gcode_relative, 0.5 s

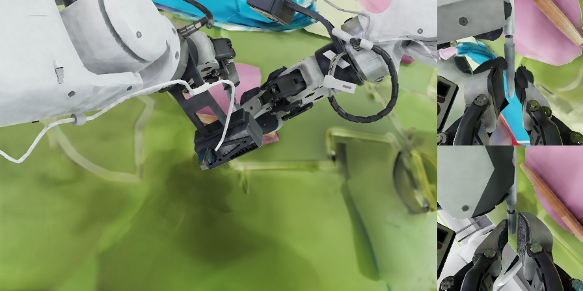R 387 10 72, -32 64 -70, 30 -64 -71, 9. L 441 48 74, 30 -64 -71, -30 65 -70, 8. Camera 137 222 699, 30 -26 -92, 3 -96 28

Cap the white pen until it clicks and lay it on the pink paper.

T1 G91 G1 X13.3 Y6.6 Z-0.1 A0.0 B0.0 C0.0 S0.0
T2 G91 G1 X-12.7 Y-5.5 Z0.1 A0.0 B0.0 C0.0 S0.0
